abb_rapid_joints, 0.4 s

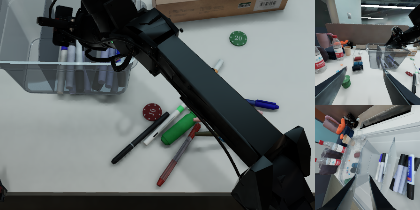R joints 43 140 140 -38 -9 40, 472 161 172, 44 63 -64, 26 -77 -58, 30. L joints -1 2 1 2 0 0, 250 300 178, 100 -1 -1, -1 -100 0, 88. Camera 0 1 847, 44 -1 -90, 2 -100 2
T_ROB_R: MoveAbsJ [42.8,140.3,139.6,-37.8,-8.7,40.1], vmax, fine, tool0;
T_ROB_R: g_MoveTo 30.2;
T_ROB_L: MoveAbsJ [-0.7,1.9,1.3,2.5,-0.1,0.2], vmax, fine, tool0;
T_ROB_L: g_MoveTo 88.4;

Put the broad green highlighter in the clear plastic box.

T_ROB_R: MoveAbsJ [42.8,129.7,131.6,-42.2,-5.5,42.8], vmax, fine, tool0;
T_ROB_R: g_MoveTo 31.6;
